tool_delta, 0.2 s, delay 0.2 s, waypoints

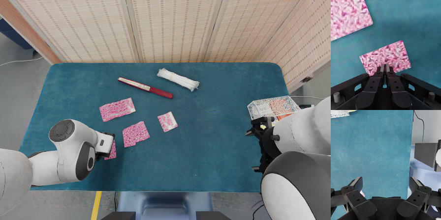R 239 446 64, -2 100 1, -1 1 -100, 85. L -294 742 119, 0 100 0, -14 0 -99, 2. Camera 763, -1 92 39, 100 1 0

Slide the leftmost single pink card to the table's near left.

L456547500500500500499
